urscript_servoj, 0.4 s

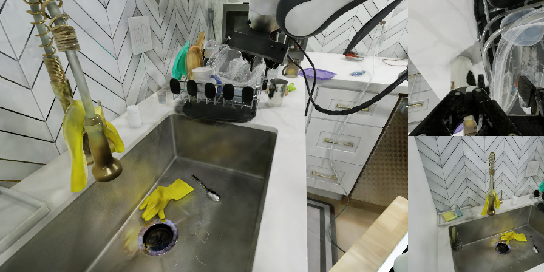R joints 28 -11 -19 -127 -40 130 96, 573 -9 415, 33 -38 -86, 88 44 15, 42. Camera 85 534 618, 70 -47 -54, -56 -83 0
servoj([0.4815, -0.1900, -0.3354, -2.2226, -0.6906, 2.2629, 1.6813])
rq_move(127)

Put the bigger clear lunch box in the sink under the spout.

servoj([0.4690, -0.1720, -0.3475, -2.2387, -0.7020, 2.3035, 1.6874])
rq_move(129)
